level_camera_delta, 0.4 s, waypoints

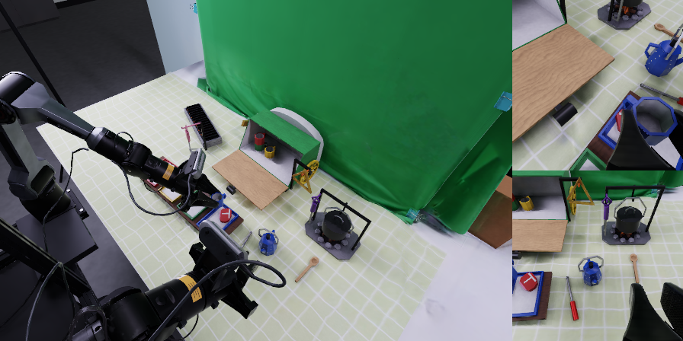R -13 481 200, 59 56 58, 70 -1 -71, 20. L -109 596 424, 80 60 -8, -5 -7 -100, 32. Camera 698, 0 75 66, 100 0 0

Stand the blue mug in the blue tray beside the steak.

R501503500499500501501 L485503472503509492489
